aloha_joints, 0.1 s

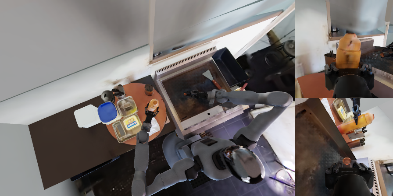R joints -109 -50 43 120 27 11 23, 499 -69 82, 55 73 -40, 45 15 88, 30. L joints 63 7 -2 -114 -83 -13 15, 526 225 121, 74 -65 -17, -66 -75 0, 75. Camera 321 371 1345, 21 -9 -97, -40 -92 0
[1.096, 0.121, -0.030, -1.997, -1.452, -0.229, 0.264, 0.74, -1.897, -0.865, 0.756, 2.095, 0.471, 0.191, 0.397, 0.30]

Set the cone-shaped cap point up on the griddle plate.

[1.096, 0.121, -0.030, -1.997, -1.452, -0.229, 0.264, 0.34, -1.910, -0.906, 0.729, 2.020, 0.063, 0.111, 0.481, 0.00]
